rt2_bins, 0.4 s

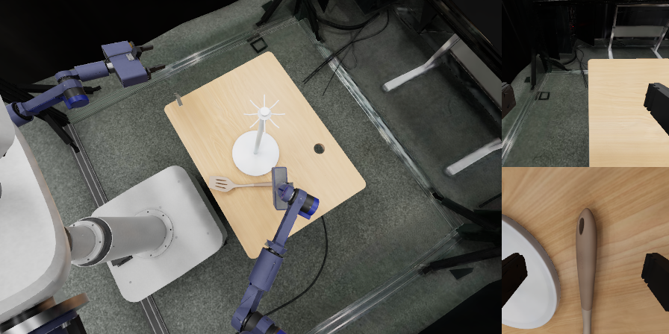R 530 -164 69, 12 19 -97, -47 -86 -22, 70. L 378 437 281, 94 2 -34, 2 -100 -3, 82. Camera 369 -225 1027, 11 18 -98, 85 -53 0

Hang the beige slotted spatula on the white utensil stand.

0 128 132 116 115 135 127 113 128 128 128 128 128 128 1
